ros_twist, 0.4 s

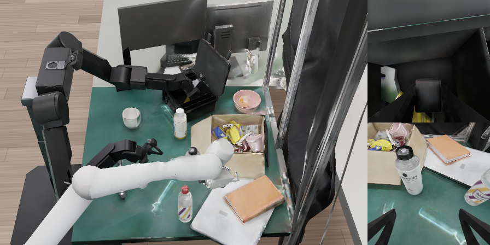R 437 -259 189, 85 0 -53, 1 -100 0, 90. L 639 301 56, 50 20 -84, 35 -94 -1, 34. Camera 484 -1545 1769, 3 69 -72, 100 -4 0

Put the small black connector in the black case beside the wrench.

right_twist: {linear: {x: 0.000, y: 0.000, z: 0.000}, angular: {x: 0.00, y: 0.00, z: 0.00}}
right_gripper: {position: 0.090}
left_twist: {linear: {x: 0.000, y: 0.000, z: -0.049}, angular: {x: 0.01, y: -0.01, z: 0.01}}
left_gripper: {position: 0.022}
